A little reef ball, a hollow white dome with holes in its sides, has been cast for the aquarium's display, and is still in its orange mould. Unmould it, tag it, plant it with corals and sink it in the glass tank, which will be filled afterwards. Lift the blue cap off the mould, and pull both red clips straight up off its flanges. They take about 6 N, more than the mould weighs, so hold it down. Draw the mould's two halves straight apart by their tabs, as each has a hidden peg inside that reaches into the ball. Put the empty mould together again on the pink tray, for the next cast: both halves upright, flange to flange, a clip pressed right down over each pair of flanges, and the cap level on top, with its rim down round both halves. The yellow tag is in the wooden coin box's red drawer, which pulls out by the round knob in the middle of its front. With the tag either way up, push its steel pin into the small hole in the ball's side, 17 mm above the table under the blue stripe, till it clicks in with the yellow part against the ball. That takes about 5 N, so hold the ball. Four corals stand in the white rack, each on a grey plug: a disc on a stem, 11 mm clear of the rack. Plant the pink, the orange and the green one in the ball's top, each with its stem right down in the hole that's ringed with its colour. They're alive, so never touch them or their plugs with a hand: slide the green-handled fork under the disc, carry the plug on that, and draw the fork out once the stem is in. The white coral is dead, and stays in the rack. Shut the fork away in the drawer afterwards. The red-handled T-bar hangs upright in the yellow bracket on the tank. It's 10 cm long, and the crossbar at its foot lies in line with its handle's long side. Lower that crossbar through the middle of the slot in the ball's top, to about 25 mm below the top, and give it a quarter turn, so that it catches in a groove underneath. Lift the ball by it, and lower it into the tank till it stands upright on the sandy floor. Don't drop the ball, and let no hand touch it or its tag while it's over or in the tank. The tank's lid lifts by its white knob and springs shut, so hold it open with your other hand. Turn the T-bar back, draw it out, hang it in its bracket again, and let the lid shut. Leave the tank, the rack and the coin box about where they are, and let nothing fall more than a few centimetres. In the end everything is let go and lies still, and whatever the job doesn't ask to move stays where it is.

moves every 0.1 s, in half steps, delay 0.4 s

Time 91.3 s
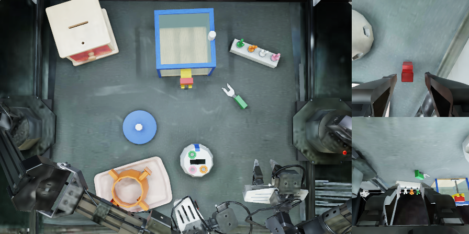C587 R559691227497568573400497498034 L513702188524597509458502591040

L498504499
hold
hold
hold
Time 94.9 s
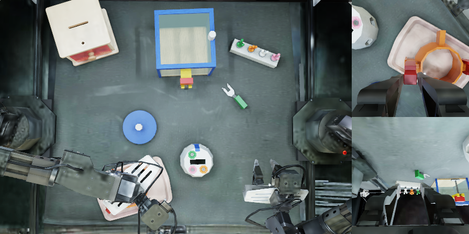C587 R559691227497568573400497498034 L474686215517597483569500572018

L498504499499500498490
L496510499497500495490
L498504499
hold
L500504500
L500512500502500501490
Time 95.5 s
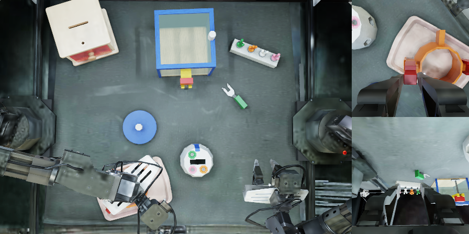C587 R559691227497568573400497498034 L474687215517597483569501572018

L502520501501500502490
L502528501
L502540499
L502548499503500505490
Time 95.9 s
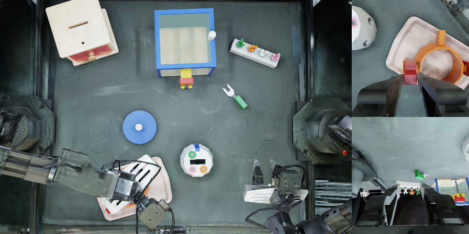C587 R559691227497568573400497498034 L474688215519597482569500572018

L500548500
L497544503
L493538502503500505490
L491534502502500507490
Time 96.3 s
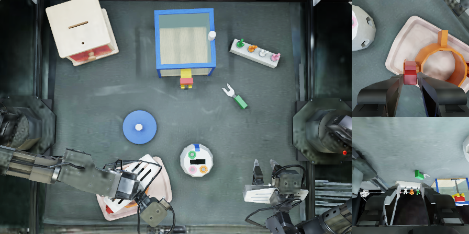C587 R559691227497568573400497498034 L474692215519597482569500572018

L491528502502500507490
L491530504502502507490
L491526504502502507490
L491520502502500507490
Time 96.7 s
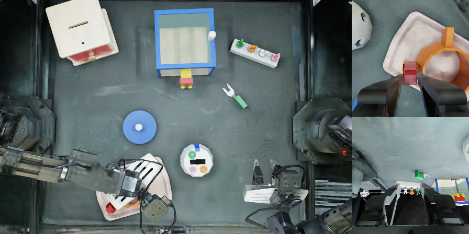C587 R559691227497568573400497498034 L474697215518597483569500572018

L495514503
L496512501
L496512501
L496512501
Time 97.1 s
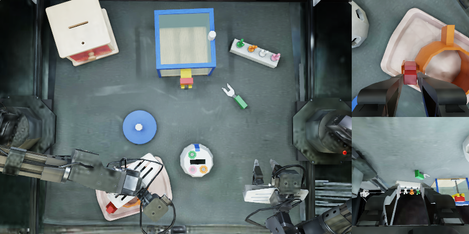C587 R559691227497568573400497498034 L473699215516597483570501572018

L496512501
L498512501
L498506499501498502514
L500500500500498500511
L500502500500498500508
hold
L498486499
L500470500
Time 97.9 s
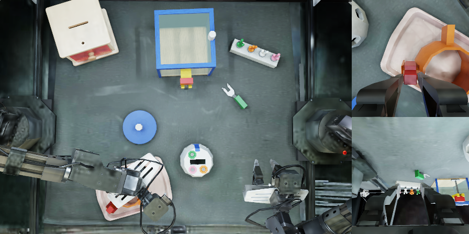C587 R559691227497568573400497498034 L473700215516597483570501572020

L499460512499498498500
L502452523496498493500
L498472560491498487500
L485496589489500487500
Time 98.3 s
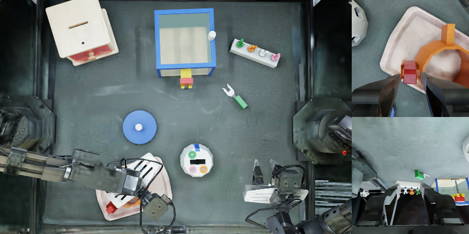C587 R559691227497568573400497498034 L473700215515597483569501572028

L478526621486498484500
L477542635485496481500
L476550630485494481500
L475548618486492484500
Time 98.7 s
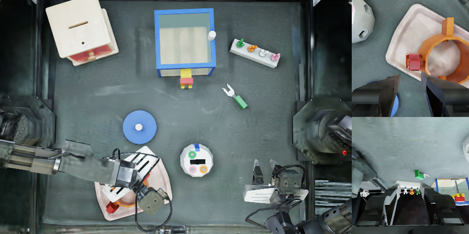C587 R559691227497568573400497498034 L471695222518596481570501571028

L481534582489494489500
L487522553491494493500
L492514521494498498500
L495510505
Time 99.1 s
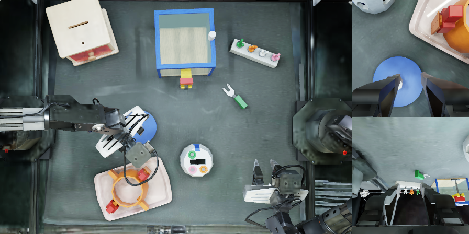C587 R559691227497568573400497498034 L468703245528592472571500570028

L497510497
L497508497
L497508497
L497508497
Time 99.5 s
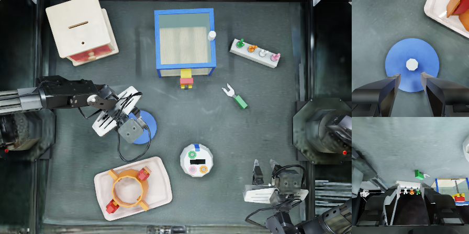C587 R559691227497568573400497498034 L466705254533589469570498571028

L496506499
L499504498
hold
hold
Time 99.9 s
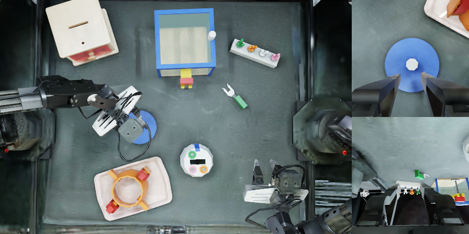C587 R559691227497568573400497498034 L466706254533589469570499572028

hold
hold
L508498492500500500520
L516500482500500500520
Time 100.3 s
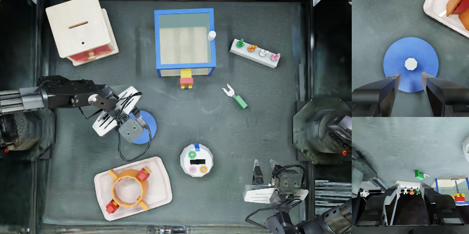C587 R559691227497568573400497498034 L466706254532589469570500572028

L523508477500500500511
L527514477
L523524486
L517528492
L514522496
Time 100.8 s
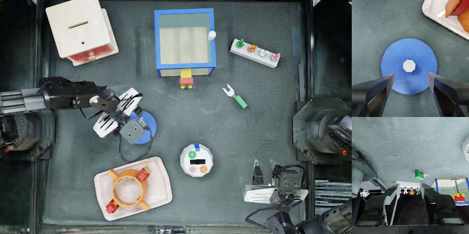C587 R559691227497568573400497498034 L466707253532589468569501572047

L509518496
L504512495
L503504497
L499504496
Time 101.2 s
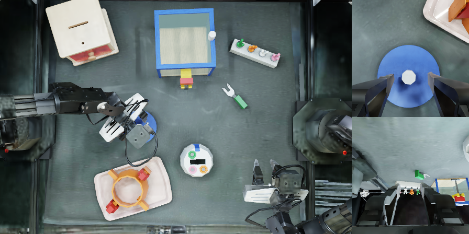C587 R559691227497568573400497498034 L469712250531589468569501572047

hold
hold
L499500496
hold
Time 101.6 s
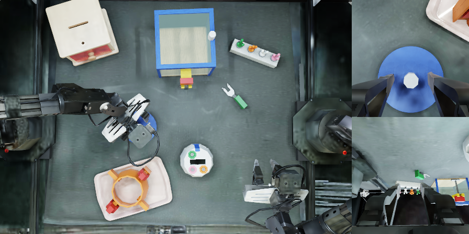C587 R559691227497568573400497498034 L470713250532589468569501572047

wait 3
L500498500500502500460
L499498502500500500460
L499500502500500500467
L499500502500500500481
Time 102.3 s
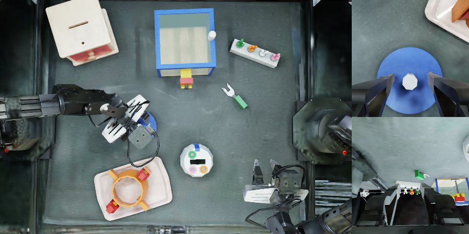C587 R559691227497568573400497498034 L470714249532589468570501572047

L499500502500500500481
L499500502500500500481
L498486501
L499470498
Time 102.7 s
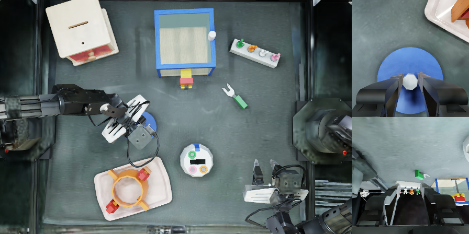C587 R559691227497568573400497498034 L470714249532589468570500572020

L483442479
L471418463500500494490
L454402429498500491490
L443396407498500493490
L450398390497502495490
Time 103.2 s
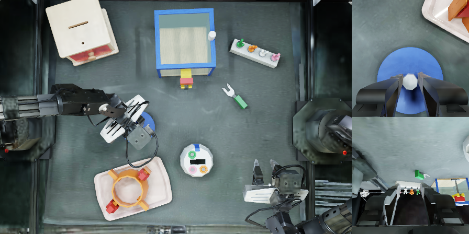C587 R559691227497568573400497498034 L468712249531590468570502572020

L459400380497504495490
L484426381498504493490
L506448381498502491490
L529486390500500492490
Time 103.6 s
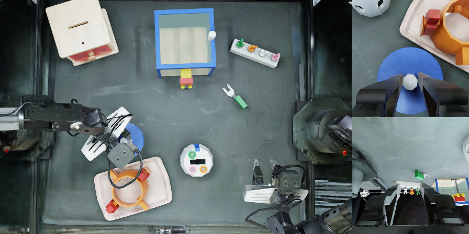C587 R559691227497568573400497498034 L460695237534588468568500573020

L542516395500502492490
L542526425500500494490
L535524450
L525510476
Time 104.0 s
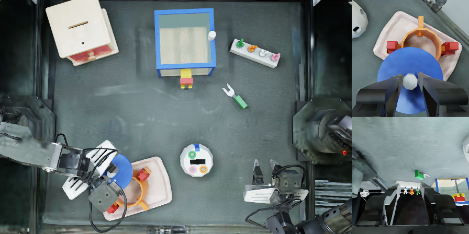C587 R559691227497568573400497498034 L456685216535588467569501573020

L518498488
L512492493
L512490493
L512490493
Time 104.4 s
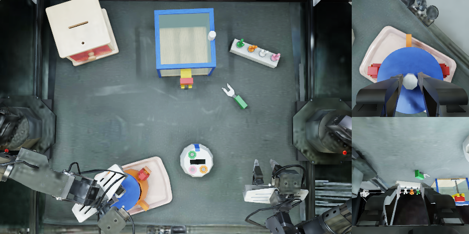C587 R559691227497568573400497498034 L460690204535587467569499572020

L510490493
L508494494
L505496497
L502498499
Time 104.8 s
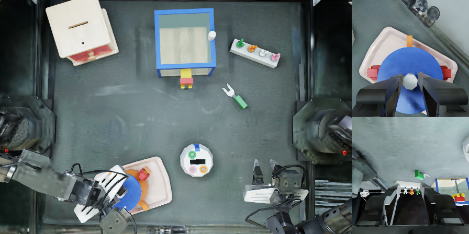C587 R559691227497568573400497498034 L461691204536587467569499572020

hold
hold
hold
L502506501
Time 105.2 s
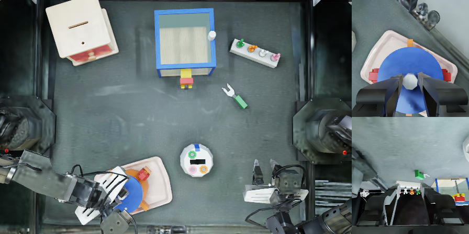C587 R559691227497568573400497498034 L462690203537587467569499572020

L504512501501500502490
L501520502
L502524501503500505490
L499526502503500505490
L499526502502502507490
L500524500
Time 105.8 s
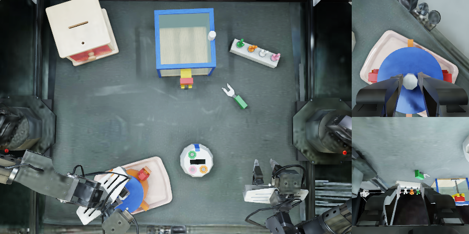C587 R559691227497568573400497498034 L463691203537587467569499573020

L501522502
L501518502501500502490
L499518504
L499512504
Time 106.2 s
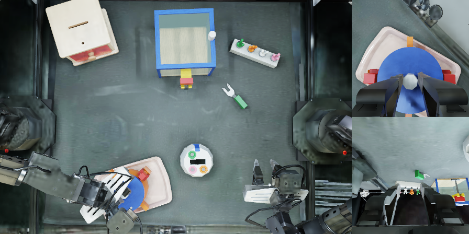C587 R559691227497568573400497498034 L463695202534588468569500572020

L499506504
L497504503
L496504505
L497504503
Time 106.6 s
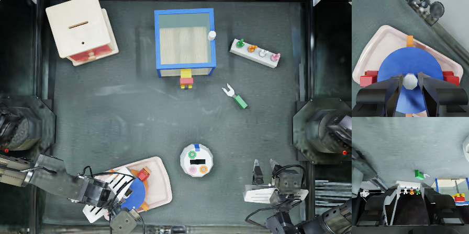C587 R559691227497568573400497498034 L463698202533589468569500572020

L497504503
L497502503
L496504505
L499502504
L497502503
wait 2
L498502501499500502529
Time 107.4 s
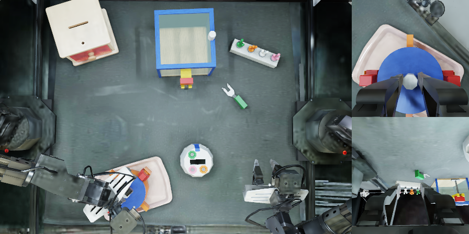C587 R559691227497568573400497498034 L463698202533589468569500572020

L498502501499500502529
L500500500500500500523
L501498498500500500505
L501498498
L501498498
hold
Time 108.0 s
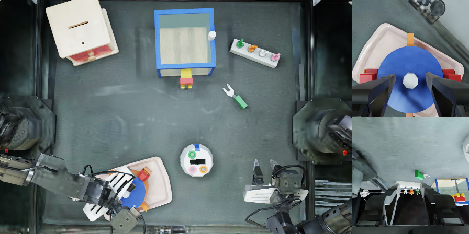C587 R559691227497568573400497498034 L463699203532589468569501572045

L501484498
L500470500
L492462514501486496500
L487456525502474492500
L469474550505458489500
L454496568510446488500
